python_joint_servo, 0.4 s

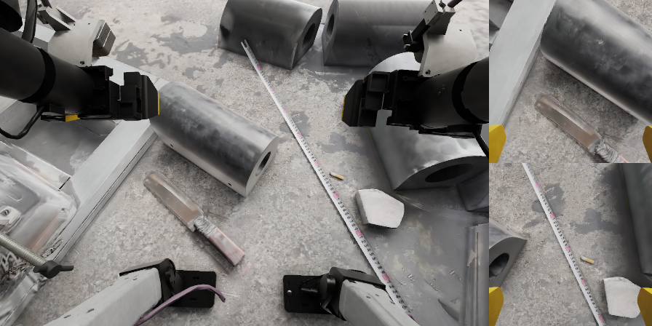R joints -9 71 88 -77 -6 -5, 270 -202 294, 50 2 -87, -4 -100 -5, 94. L joints 15 77 92 -81 10 11, 277 220 289, 44 -5 -90, 2 -100 7, 94. Camera 57 4 559, 42 3 -91, 4 -100 -2
right.servo_j([-0.166, 1.244, 1.528, -1.344, -0.101, -0.080])
right.gripper.move(0.094)
left.servo_j([0.256, 1.337, 1.604, -1.414, 0.168, 0.196])
left.gripper.move(0.094)

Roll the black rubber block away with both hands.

right.servo_j([-0.027, 1.050, 1.199, -1.070, -0.175, 0.257])
left.servo_j([0.358, 1.268, 1.412, -1.270, 0.442, 0.183])
